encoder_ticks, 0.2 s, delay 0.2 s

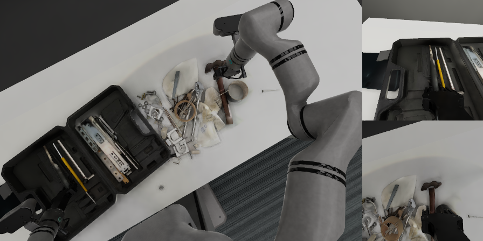R joints 37 72 -102 -51 -114 -89 191, 352 -443 82, 0 0 -100, -30 -96 0, 43. L joints 4 -91 122 127 166 79 -231, 274 273 39, 45 4 -89, 9 -100 0, 26. Camera 246 -192 706, 6 -5 -100, -49 -87 1
2466,2868,893,1473,754,1033,4220,43,2099,1008,3438,3497,3939,2944,-581,26

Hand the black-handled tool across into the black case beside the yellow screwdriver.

2458,2869,893,1486,754,1049,4197,43,2099,1007,3438,3497,3940,2945,-581,0
